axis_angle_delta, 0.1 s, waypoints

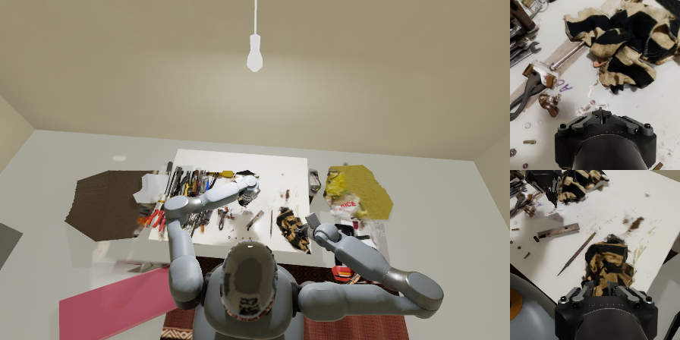R 376 -210 135, 40 30 -87, 59 -81 0, 24. L 527 78 43, 10 9 -99, 68 -73 0, 4. Camera -120 -14 1376, 56 3 -83, 8 -100 1

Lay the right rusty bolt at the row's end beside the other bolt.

right position: 0.0 0.0 0.0; rotation: -0.07 0.38 -0.92 1.0; gripper: 2.4
left position: -0.2 0.1 0.0; rotation: 0.38 0.85 -0.36 0.1; gripper: 0.0
